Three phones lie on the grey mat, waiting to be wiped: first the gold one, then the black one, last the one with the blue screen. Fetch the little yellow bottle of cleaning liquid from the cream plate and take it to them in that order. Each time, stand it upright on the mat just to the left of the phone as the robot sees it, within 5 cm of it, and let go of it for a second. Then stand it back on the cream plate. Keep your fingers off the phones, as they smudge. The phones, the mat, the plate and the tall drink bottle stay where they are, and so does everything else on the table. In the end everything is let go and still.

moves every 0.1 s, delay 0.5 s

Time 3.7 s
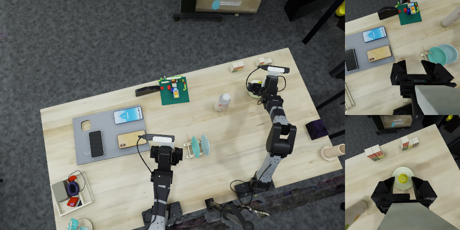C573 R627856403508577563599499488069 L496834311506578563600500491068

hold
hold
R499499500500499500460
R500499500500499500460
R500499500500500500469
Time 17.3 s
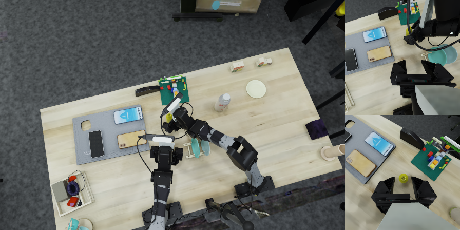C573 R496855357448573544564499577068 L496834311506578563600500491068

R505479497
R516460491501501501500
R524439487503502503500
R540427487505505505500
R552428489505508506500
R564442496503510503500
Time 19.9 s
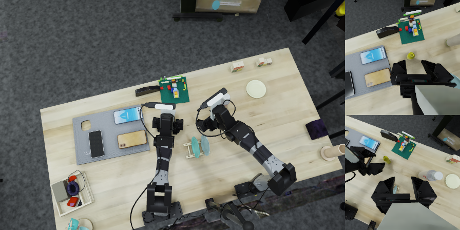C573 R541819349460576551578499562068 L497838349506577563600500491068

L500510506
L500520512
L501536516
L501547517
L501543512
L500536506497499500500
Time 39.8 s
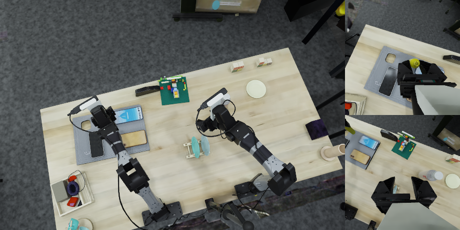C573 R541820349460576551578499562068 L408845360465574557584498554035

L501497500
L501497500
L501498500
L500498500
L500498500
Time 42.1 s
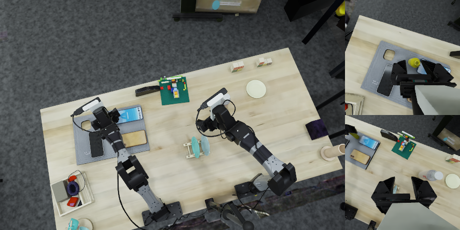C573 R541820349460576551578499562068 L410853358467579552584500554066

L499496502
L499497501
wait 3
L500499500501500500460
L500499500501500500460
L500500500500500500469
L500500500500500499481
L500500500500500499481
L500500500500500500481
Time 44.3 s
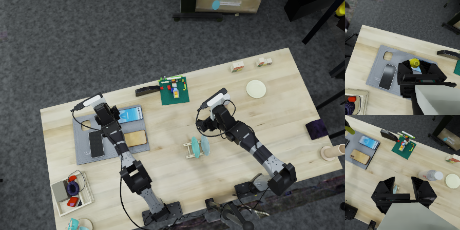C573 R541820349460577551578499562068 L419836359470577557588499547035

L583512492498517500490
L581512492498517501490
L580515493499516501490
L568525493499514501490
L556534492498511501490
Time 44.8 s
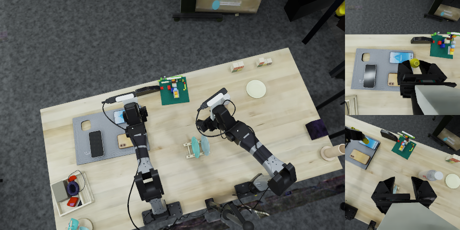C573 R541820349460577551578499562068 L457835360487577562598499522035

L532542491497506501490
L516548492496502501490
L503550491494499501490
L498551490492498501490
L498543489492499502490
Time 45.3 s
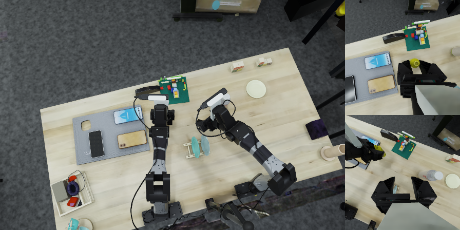C573 R541820349460577551578499562068 L493839360504576565600499495035

L498534490493499502490
L498527492494499502490
L498525492494499501490
L499526492494499501490
L499526492494500501490
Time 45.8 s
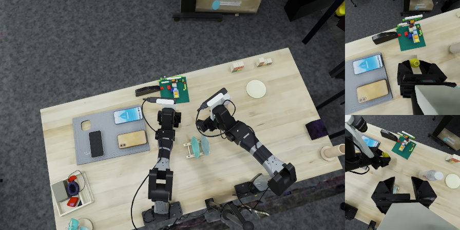C573 R541820349460577551578499562068 L499847360507574567600498491035

L499523493495500501490
L499515495497500501490
L499505498
hold
hold
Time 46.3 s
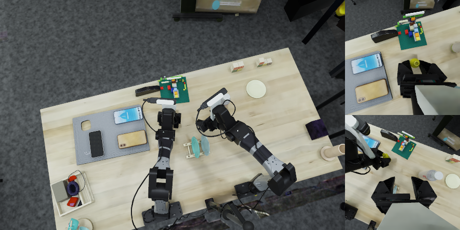C573 R541820349460577551578499562068 L499850360507576565600498492035

hold
L500499500500500500533
L500499500500500500533
L501499500500500500522
hold
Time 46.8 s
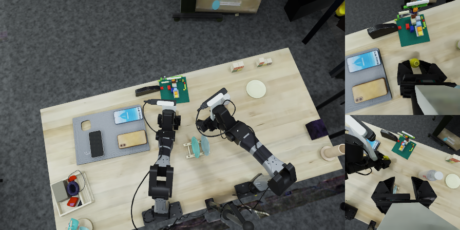C573 R541820349460577551578499562068 L499855358506578562600499492035

hold
hold
hold
hold
L499487496
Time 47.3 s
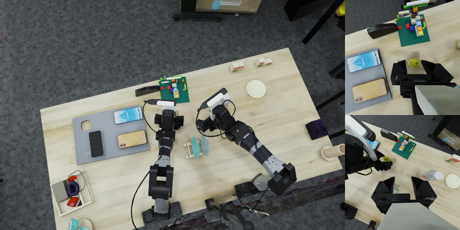C573 R541820349460577551578499562068 L499855358506578562600499492066

L499475491
L498460473
L497442461506500500500
R491504501500498500500 L496445442507501499500
R482508502500497500500 L496460431506501500500
R465517504500494500500 L496477424
R449525504499491500500 L496482424
R438528505499490500500 L497481439
R432525506500489501500 L497480453503501500500
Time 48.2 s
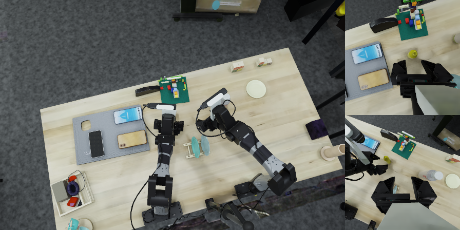C573 R541820349460577551578499562068 L498847346506580560600499492066

R433519506501489502500 L499488474
R436518504501490502500 L499496488
R450515506501493502500 L500501496
R461512508501496502500 L500503496
R476505507501498502500 L500503496
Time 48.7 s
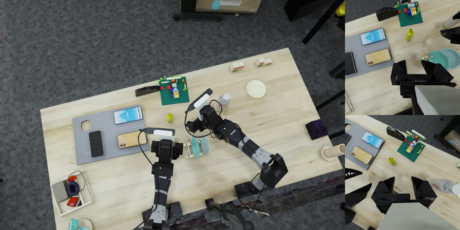C573 R526830350457578546572499569068 L496836316506578562600500491066

R484498506502498502500 L500503496
R488494503502498502500 L500501497
R488493503502498503500
R489495502501498502500
R490496501
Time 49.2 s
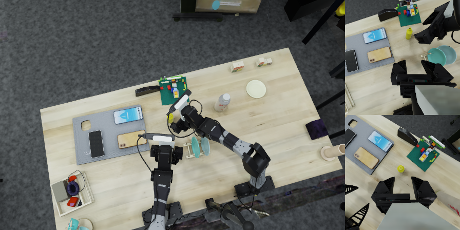C573 R507840353453578541565499576068 L496834312506577563600500491066

R492498501
R495501499
R497502499
hold
hold
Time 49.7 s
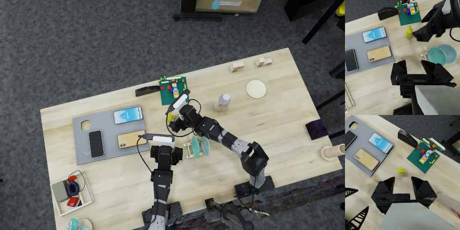C573 R506839354452577542565499576068 L496834312506578563600500491066

hold
hold
R495510502
R489520504
R483535507
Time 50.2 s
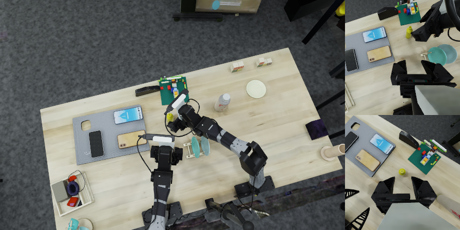C573 R504839354451577541564500577068 L496834311506578563600500491066

R482545508
R487540508
R492531507
R495513505
R497501504
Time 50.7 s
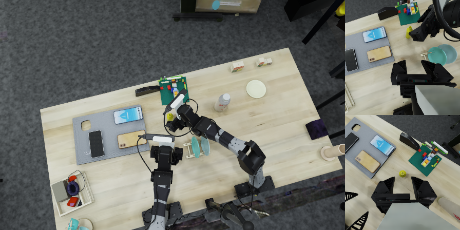C573 R501842355450576542564500577068 L496834311506578563600500491066

R499497503
R499497502
R500498502
R501499501
R501499501
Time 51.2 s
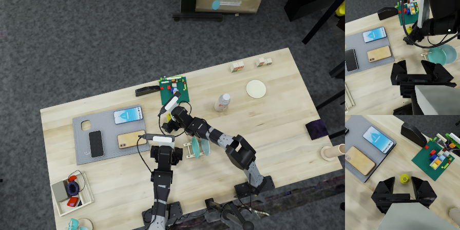C573 R496856357451578540563500578068 L496834311506578563600500491066

hold
hold
hold
R501500501500501500460
R501500500501501500460
R501500500501501500469
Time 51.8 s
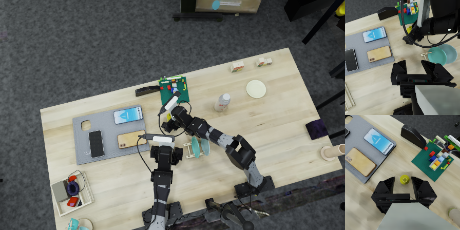C573 R496856357450577540563500578068 L496834311506578563600500491066

R501501499500500500481
R502502498499500499481
R502502499500500499481
R499483502501500501490
R496465505502500503490
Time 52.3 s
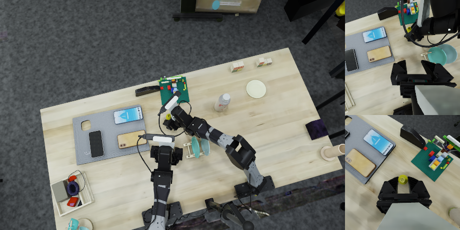C573 R496855358450576541564500577036 L496834311506578563600500491066

R504442510503504503490
R512422516504507505490
R527408527505512506490
R538400537507515508490
R552408549507518507490
R560422553506518505490
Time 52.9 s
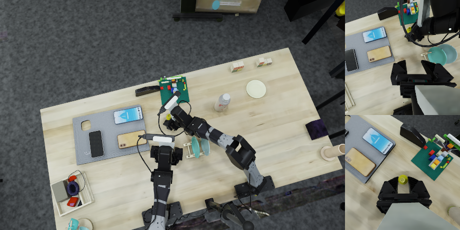C573 R497855357453579540564500577036 L496834311506578563600500491066

R564439553505518504490
R565449552505517503490
R567456551504516502490
R567460552504515502490
R568472553504515502490
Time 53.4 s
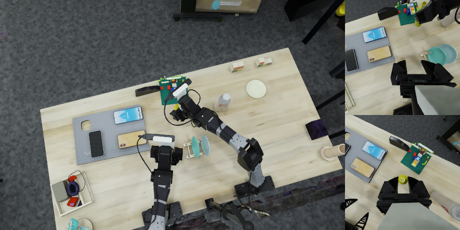C573 R510831366460579546575500566036 L496834311506578563600500491066

R569488552502514501490
R571505546500513499490
R571510543499513499490
R572512537500512500490
R573512534501512500490
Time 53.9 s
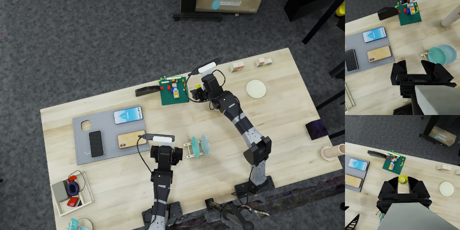C573 R538815387471577557589500546036 L496834311506578563600500491066

R575518527501512500490
R576529520499512500490
R575543509497512500490
R575545502497512500490
R572546492497512500490
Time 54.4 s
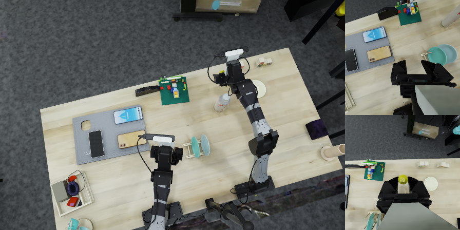C573 R569817405486577562597499524036 L496834311506578563600500491066

R569538487499512500490
R558531483501510500490
R549524482502507500490
R532518485503503500490
R521517488503500500490
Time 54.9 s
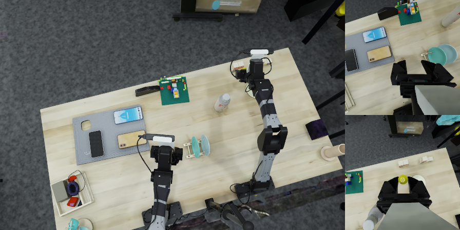C573 R602832412500577564600499502036 L496834311506578563600500491066

R511511492503498500490
R505506495502497500490
R503502495
R502502494
R502502494
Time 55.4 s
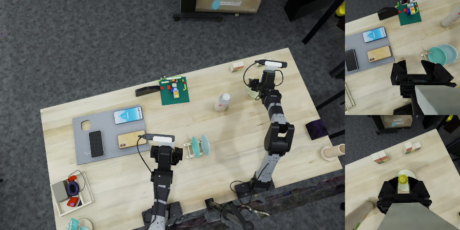C573 R623852407509578562599498488036 L496834311506578563600500491066

R502502494
R503501494
R503501494
R502501494
R502501495
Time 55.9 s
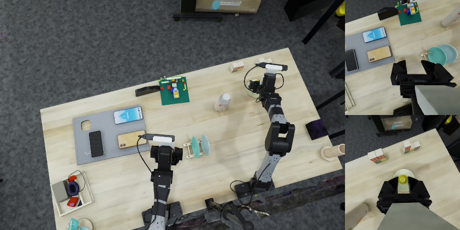C573 R625854407509576564599498488036 L496834311506578563600500491066

R501501497
R501501498
R501501498
R501501498
hold
hold
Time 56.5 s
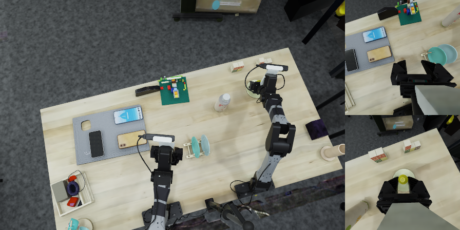C573 R625854406507576564600499490036 L496834311506578563600500491066

hold
R501501500500501500533
R501501500500501500533
R501499501500501500522
R501494505
R501494505
R501494506
R501494506
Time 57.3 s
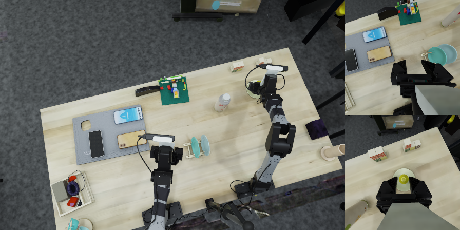C573 R625855405507577563600499491057 L496834311506578563600500491066

R500494506
R499488499
R498482492
R496469478
R495460464
R494457455
R493459453
R494470458
R495480464
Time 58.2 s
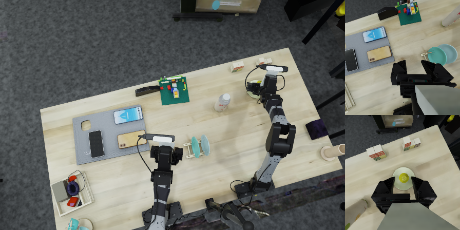C573 R625854403507577563599499490068 L496834311506578563600500491066

R496494477
R497506485
R498511490497500501500
R498513490496500501500
R498511491497500501500
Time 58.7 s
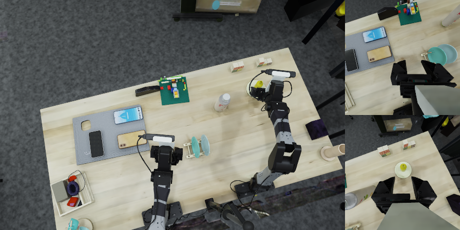C573 R623833387508575566599498490068 L496834311506578563600500491066

R498509492
R498507494
R498502497
R499500498
hold
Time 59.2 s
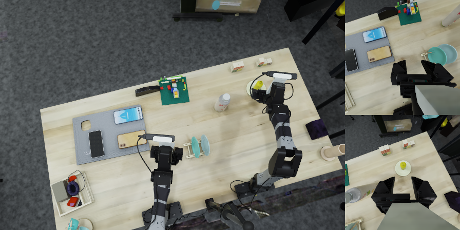C573 R623832385508575566599498490068 L496834311506578563600500491066

hold
hold
hold
hold
hold
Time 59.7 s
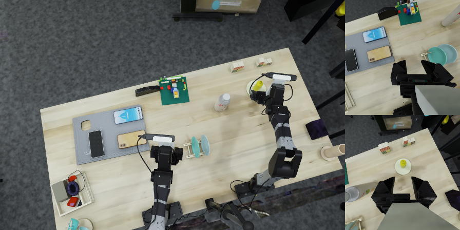C573 R623834384508576564599499490068 L496834311506578563600500491066

hold
hold
hold
hold
hold
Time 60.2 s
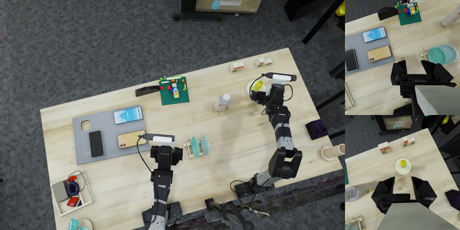C573 R623834383508576564599499490068 L496834311506578563600500491066

hold
hold
hold
hold
hold
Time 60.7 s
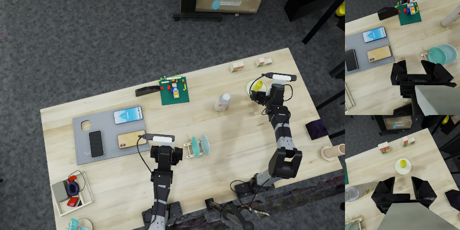C573 R623834383508576564599499490068 L496834311506578563600500491066

done
